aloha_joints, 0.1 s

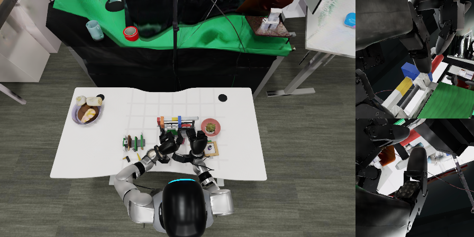R joints -7 -2 19 15 -65 5 -67, 348 -62 186, 92 32 -21, 25 -8 97, 17, tips -8 75 126, 2 101 124, -44 50 62. L joints -39 37 -77 14 101 39 34, 349 21 167, 97 -10 -22, 9 100 -4, 63, tips -18 -48 127, -19 -124 126, -52 -47 58. Camera 1 3 1077, 42 -2 -91, -8 -100 -2
[-0.683, 0.647, -1.342, 0.237, 1.761, 0.684, 0.601, 0.63, -0.018, -0.048, 0.127, -0.019, -0.124, 0.126, -0.052, -0.047, 0.058, -0.124, -0.042, 0.335, 0.261, -1.134, 0.095, -1.169, 0.16, -0.008, 0.075, 0.126, 0.002, 0.101, 0.124, -0.044, 0.050, 0.062]

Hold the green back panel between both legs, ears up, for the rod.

[-0.684, 0.649, -1.343, 0.235, 1.755, 0.683, 0.595, 0.49, -0.018, -0.049, 0.127, -0.019, -0.124, 0.126, -0.052, -0.047, 0.058, -0.124, -0.042, 0.335, 0.261, -1.134, 0.095, -1.169, 0.23, -0.008, 0.076, 0.126, 0.002, 0.100, 0.124, -0.044, 0.050, 0.062]
